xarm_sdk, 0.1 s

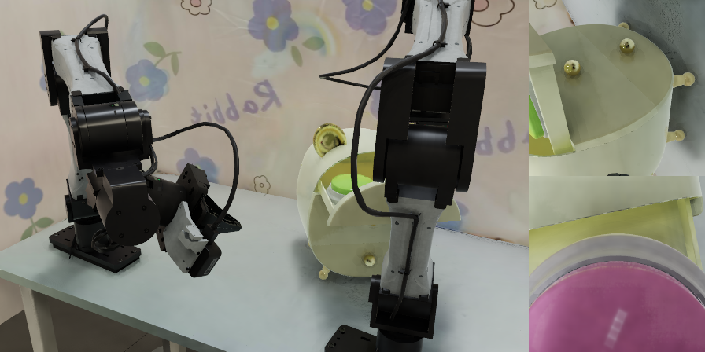R 182 -253 266, 26 13 -96, 43 -90 0, 69. L -77 -85 213, 73 -48 -49, -29 42 -86, 0. Camera -587 -455 549, 78 49 -39, 53 -85 0
right.set_servo_cartesian([182.4, -253.1, 266.3, -179.8, -16.8, 25.5])
right.set_gripper_position(599)
left.set_servo_cartesian([-77.2, -85.1, 213.0, -119.5, 9.9, -128.5])
left.set_gripper_position(0)

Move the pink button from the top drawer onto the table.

right.set_servo_cartesian([183.0, -253.4, 269.6, -180.3, -17.3, 25.6])
right.set_gripper_position(561)
left.set_servo_cartesian([-77.1, -85.1, 213.2, -119.5, 9.9, -128.5])
